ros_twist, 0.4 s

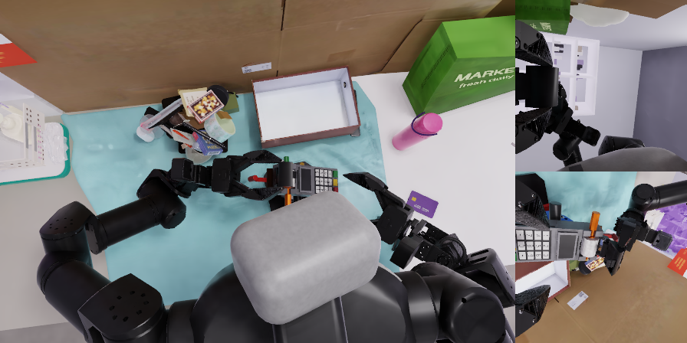R 211 -150 262, 62 68 -38, 75 -40 52, 72. L 256 -22 294, -14 -90 41, -99 16 0, 54. Camera 139 44 1116, 16 -2 -99, -12 -99 0

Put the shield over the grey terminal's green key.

right_twist: {linear: {x: 0.000, y: 0.000, z: 0.000}, angular: {x: 0.00, y: 0.00, z: 0.00}}
right_gripper: {position: 0.073}
left_twist: {linear: {x: 0.001, y: 0.006, z: -0.009}, angular: {x: 0.00, y: 0.00, z: 0.00}}
left_gripper: {position: 0.013}
